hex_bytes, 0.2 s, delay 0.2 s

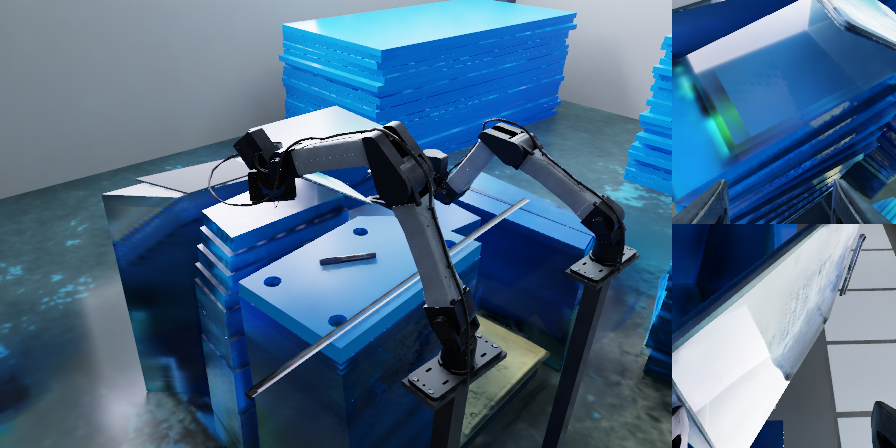R 105 713 1476, -100 0 -7, 0 -100 0, 87. L -149 583 1180, -12 57 81, 99 -1 15, 49. Camera 1401, 0 49 87, 100 0 0

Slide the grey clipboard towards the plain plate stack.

7E28667DF8008008001DE8008008008008008007F3
